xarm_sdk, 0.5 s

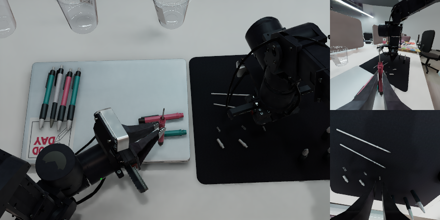R 371 -178 38, -1 0 -100, 30 -95 0, 14. L 324 30 108, 50 -86 3, -86 -50 7, 9. Camera -3 4 849, 44 1 -90, -1 -100 -2
right.set_servo_cartesian([371.1, -177.7, 37.9, 180.0, 0.6, 17.4])
right.set_gripper_position(131)
left.set_servo_cartesian([323.7, 30.1, 107.7, 64.5, -85.9, 55.7])
left.set_gripper_position(90)

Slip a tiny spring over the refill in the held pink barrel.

right.set_servo_cartesian([369.5, -177.2, 12.3, 179.9, 1.0, 15.0])
right.set_gripper_position(140)
left.set_servo_cartesian([323.8, 30.2, 107.6, 63.9, -85.9, 56.3])
left.set_gripper_position(0)
